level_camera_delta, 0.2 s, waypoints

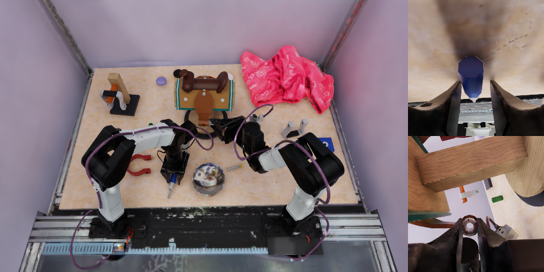R 15 822 518, -56 20 81, -2 97 -26, 19. L -143 938 334, -4 98 -19, 98 1 -19, 36. Camera 951, -3 87 49, 100 3 0

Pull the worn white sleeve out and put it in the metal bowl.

R500500500500501500491 L500460500498499501540
